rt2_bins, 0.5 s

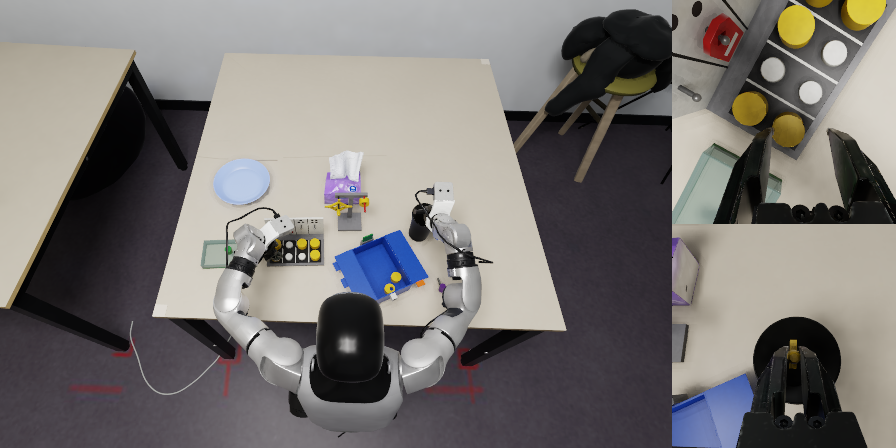R 444 -225 160, 73 1 -68, 0 -100 -1, 8. L 348 207 64, 19 -29 -94, -84 -55 0, 39. Camera -117 40 1077, 48 0 -87, 2 -100 1

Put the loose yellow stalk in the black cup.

0 137 127 103 128 128 128 255 121 81 134 123 125 126 133
